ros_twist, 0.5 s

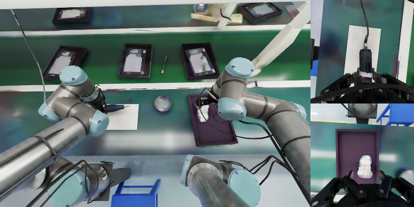R 350 -277 103, 0 0 -100, -6 100 0, 87. L 353 278 74, 0 0 -100, 100 10 0, 41. Camera 77 -11 753, 41 1 -91, -1 -100 -2

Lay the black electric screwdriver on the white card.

right_twist: {linear: {x: 0.000, y: 0.000, z: 0.000}, angular: {x: 0.00, y: 0.00, z: 0.00}}
right_gripper: {position: 0.087}
left_twist: {linear: {x: -0.009, y: 0.003, z: -0.004}, angular: {x: 0.01, y: 0.00, z: -0.03}}
left_gripper: {position: 0.001}
